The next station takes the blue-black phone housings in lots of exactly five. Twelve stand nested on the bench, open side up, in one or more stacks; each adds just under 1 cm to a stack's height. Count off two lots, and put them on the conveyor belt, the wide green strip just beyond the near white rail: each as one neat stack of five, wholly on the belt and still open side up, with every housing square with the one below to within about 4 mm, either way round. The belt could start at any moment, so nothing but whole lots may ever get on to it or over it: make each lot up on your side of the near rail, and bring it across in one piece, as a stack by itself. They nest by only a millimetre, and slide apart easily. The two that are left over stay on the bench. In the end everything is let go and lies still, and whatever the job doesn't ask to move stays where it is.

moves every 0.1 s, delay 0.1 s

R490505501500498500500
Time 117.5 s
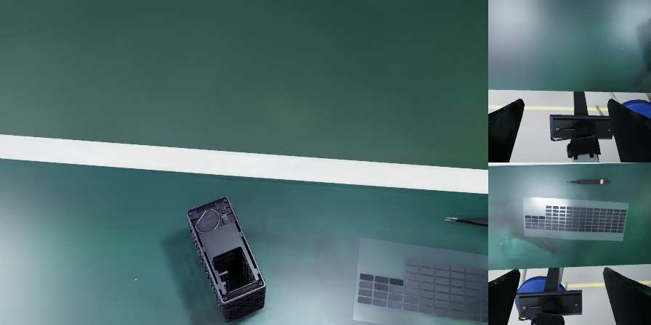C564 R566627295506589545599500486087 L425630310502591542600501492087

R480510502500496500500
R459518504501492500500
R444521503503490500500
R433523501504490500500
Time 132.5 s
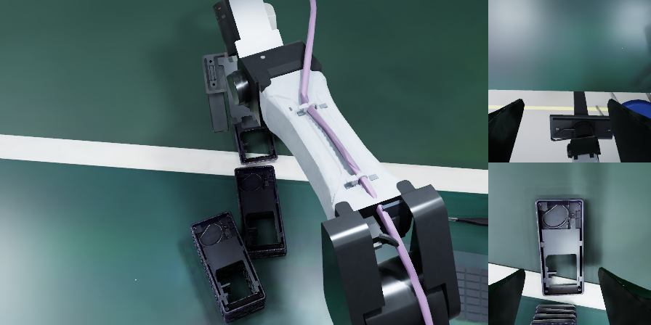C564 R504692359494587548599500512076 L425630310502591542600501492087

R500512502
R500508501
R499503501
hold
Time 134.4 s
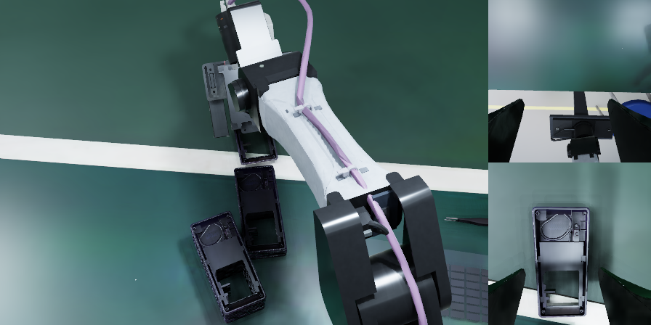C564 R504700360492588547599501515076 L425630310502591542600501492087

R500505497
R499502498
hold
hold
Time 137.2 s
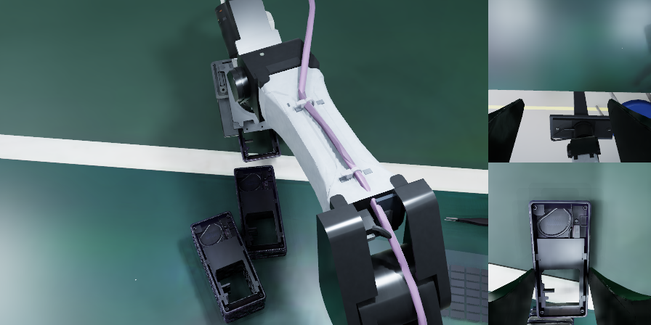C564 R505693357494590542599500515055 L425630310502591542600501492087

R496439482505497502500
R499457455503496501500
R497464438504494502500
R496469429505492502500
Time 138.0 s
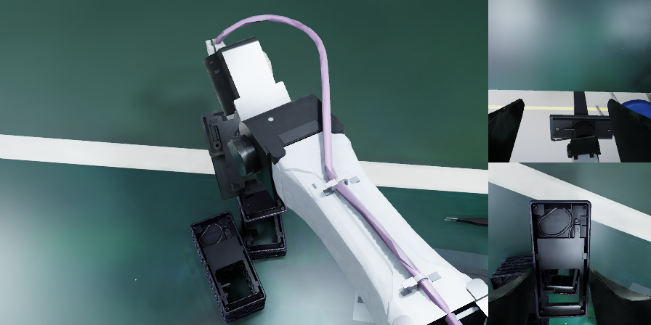C564 R504678325489590542597500525055 L425630310502591542600501492087

R500486429504494502500
R501487433504495502500
R501489437505496502500
R496494462504498502500
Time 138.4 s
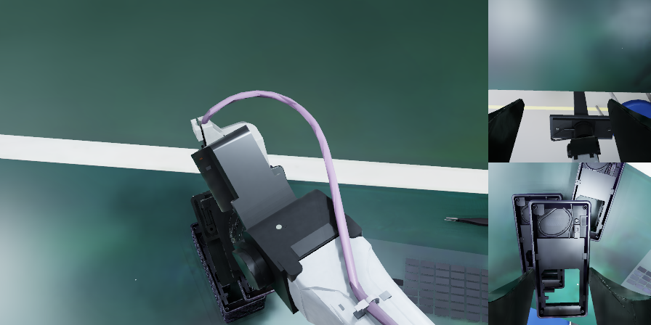C564 R502676301484590541594501534055 L425630310502591542600501492087

R490499486504500501500
R491504504503502500500
R492506510502502499500
R496504509
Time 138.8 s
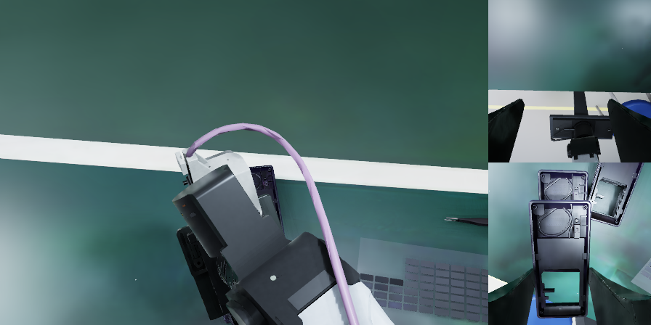C564 R498676295482589541593502536055 L425630310502591542600501492087

R496496508504501500500
R497490507505501502500
R497490506505501502500
R497490505505501502500
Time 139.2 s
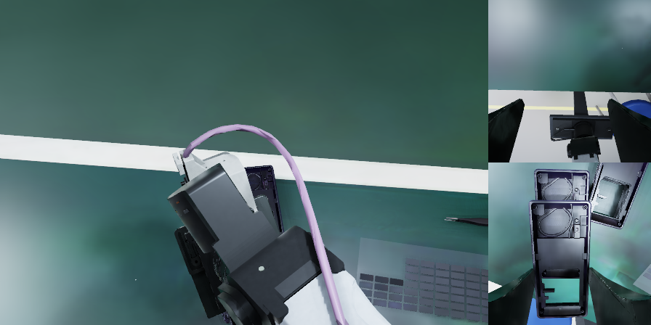C564 R498679296483590540593501536055 L425630310502591542600501492087

R498490505505501501500
R499491504504501501500
R499492503503500501500
R499493502
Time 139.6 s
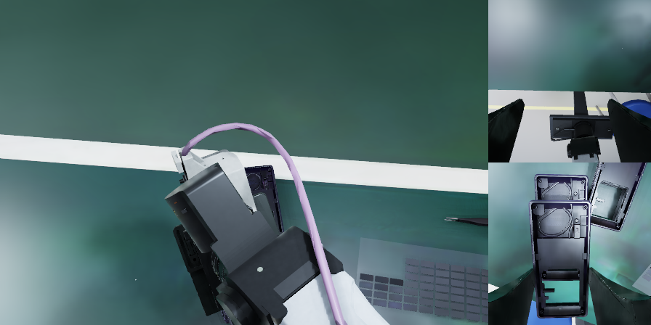C564 R498678297484589542593501535055 L425630310502591542600501492087

R499493501
R499495501
R499497500
hold
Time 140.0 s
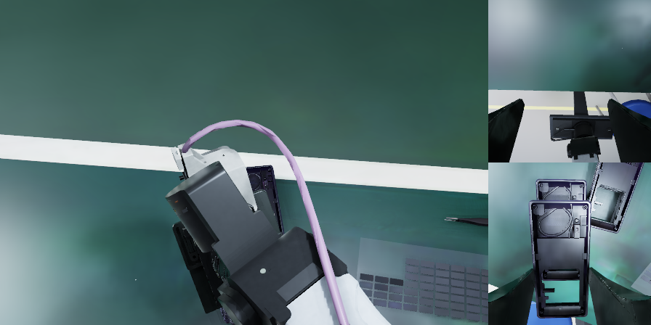C564 R498677298483588544594501535055 L425630310502591542600501492087

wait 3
R500502501
R500503502
R499506505500500500500
R499510506500501500500
R500515507
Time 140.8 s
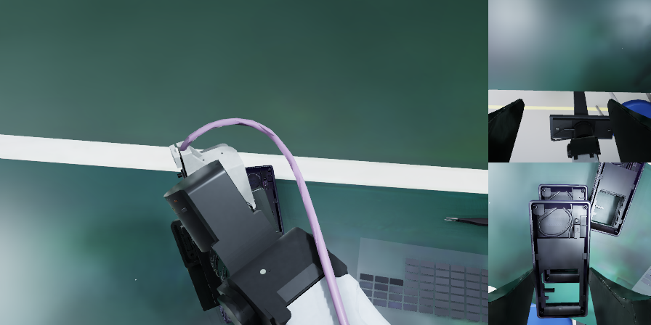C564 R496676299481587545593502535055 L425630310502591542600501492087

R501521507
R502526506497501497500
R504529504496501496500
R506527502496501496500
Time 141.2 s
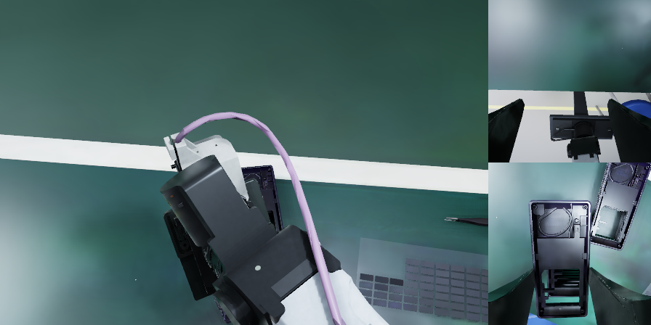C564 R494677302479585549593503536055 L425630310502591542600501492087

R509527499495501495500
R510526497495501495500
R511525496494501495500
R512525495494501495500
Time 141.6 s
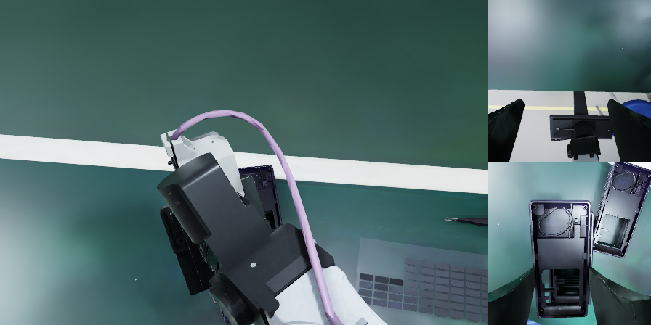C564 R493678304478584550593503536055 L425630310502591542600501492087

R512524495494501495500
R511524495494501495500
R509520495495500496500
R505511497497500497500
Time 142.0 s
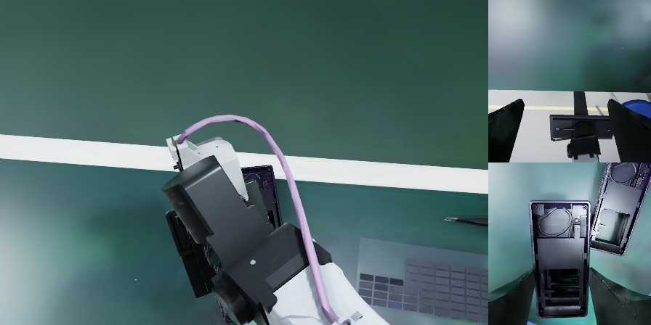C564 R495682303481586547594502534055 L425630310502591542600501492087

R502504499
hold
hold
hold
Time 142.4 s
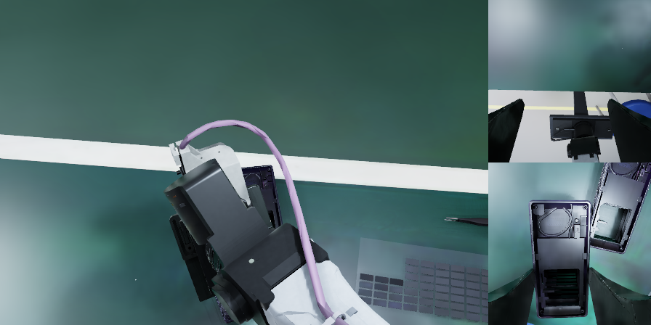C564 R495684303482587546594501534055 L425630310502591542600501492087

hold
R500499500500500500522
R500499500500500500522
R500499500500500500514
hold
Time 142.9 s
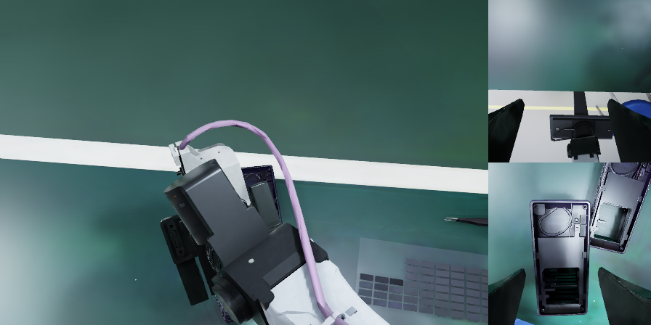C564 R496684302482587545594501534076 L425630310502591542600501492087

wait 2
R499504501
R499509501
R499515501499499500500
R501521498
R502524497497499499500
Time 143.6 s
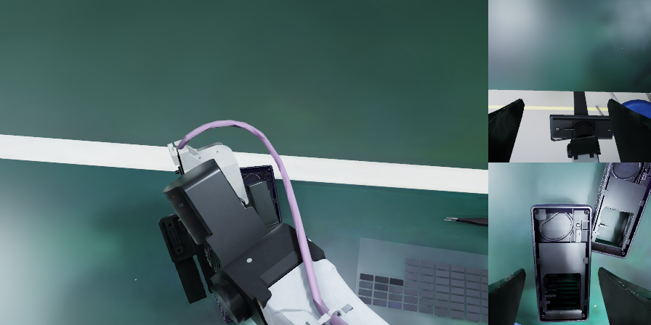C564 R495686304482587546594501535076 L425630310502591542600501492087

R502523496497499499500
R501520496
R501517496
R500511496
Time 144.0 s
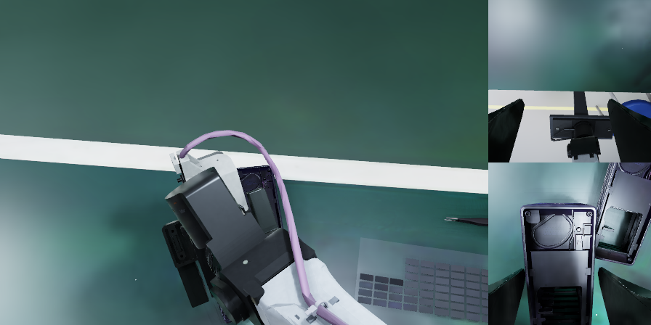C564 R495691303483588545594500535076 L425630310502591542600501492087

R500508496
R500505497
R500505497
R500505497
R500505497
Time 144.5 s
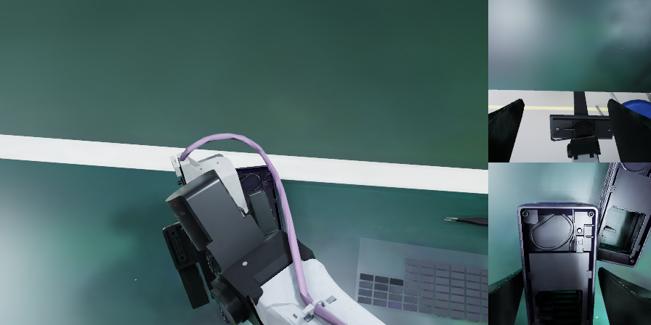C564 R495693303483588545594500535076 L425630310502591542600501492087

R500504497
R500503498
hold
hold
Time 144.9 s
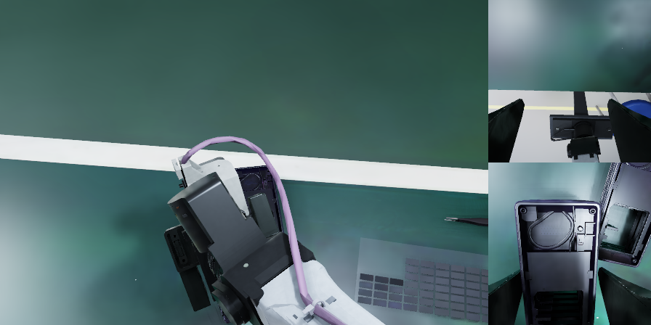C564 R496694303483588544594501535076 L425630310502591542600501492087

hold
hold
R499500499500500500495
R497500498500500500495
R497500498500500500492
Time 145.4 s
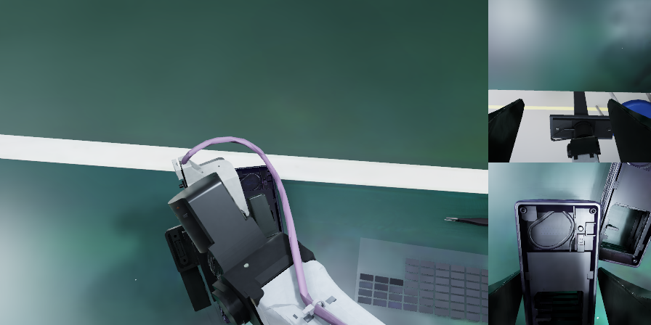C564 R496694303483588544594501535073 L425630310502591542600501492087

R498500499500500500492
R498499499500500500492
R497499499500500500492
R498499499500500500492
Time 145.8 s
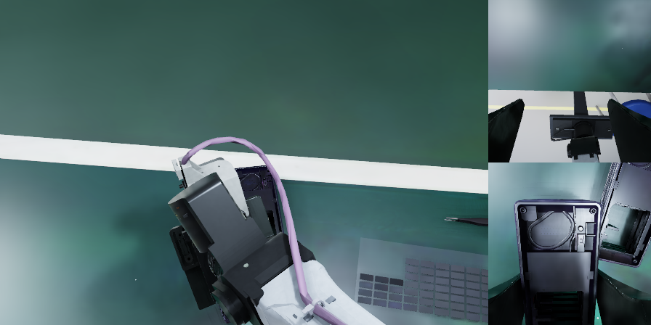C564 R496694303483588544594501535062 L425630310502591542600501492087

R498499500500500500492
R498499500500500500492
R499499500500500500492
R498499500500500500495
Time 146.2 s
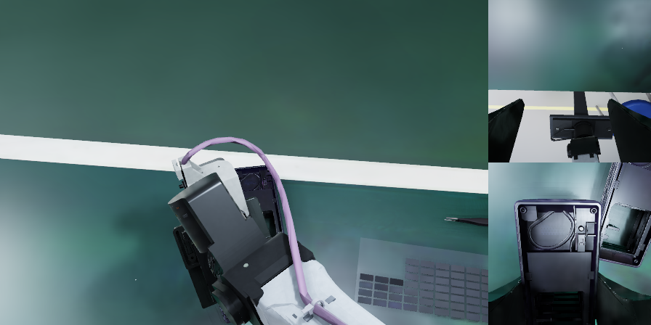C564 R496694303483588543594501535055 L425630310502591542600501492087

R499499500500500500495
R498495501501500501506
R498492501502500502500
R497486502504500503500
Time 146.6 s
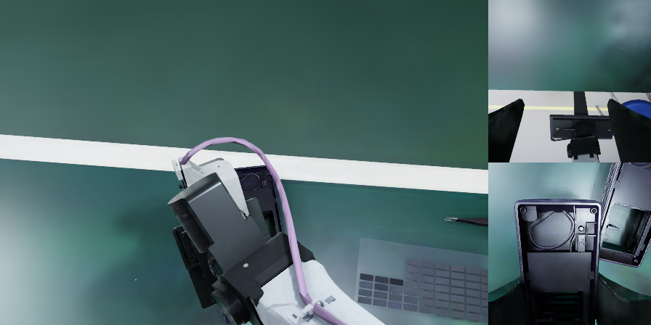C564 R496694303483588543594501535055 L425630310502591542600501492087

R496481503505500504500
R496476503504500503500
R496472503502501502500
R495469506502501502500
R492467509503501503500
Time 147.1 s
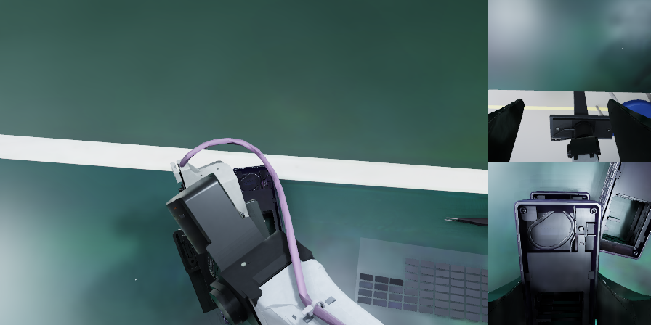C564 R496692301484590540593500536055 L425630310502591542600501492087

R492473509505501503500
R493479508505501504500
R496483507505501503500
R497483508505501503500
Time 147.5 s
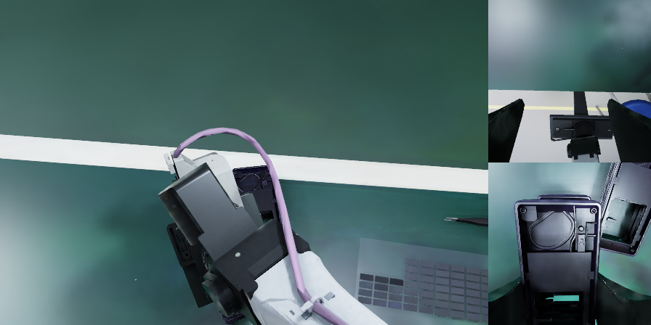C564 R495689301485590540593500536055 L425630310502591542600501492087

R497483508505501503500
R497483508505501503500
R498484507504501503500
R499487505504501502500
R500492503
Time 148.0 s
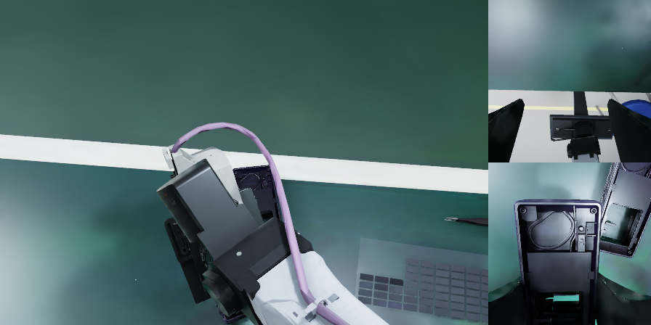C564 R494686302483589542593501536055 L425630310502591542600501492087

R501498502
hold
hold
hold
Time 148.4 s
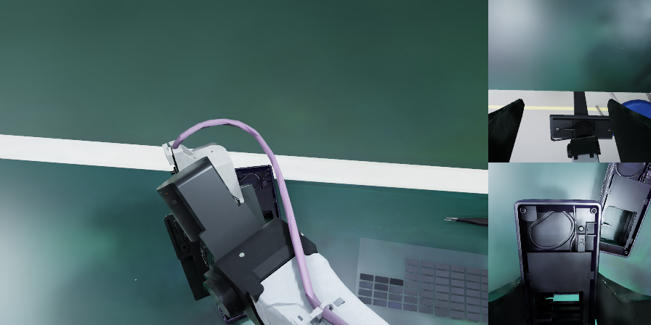C564 R494685303483588544594501535055 L425630310502591542600501492087

R504500508499501500500
R509499515499503500500
R517498529499505500500
R525502538498507499500
R529507545497508498500
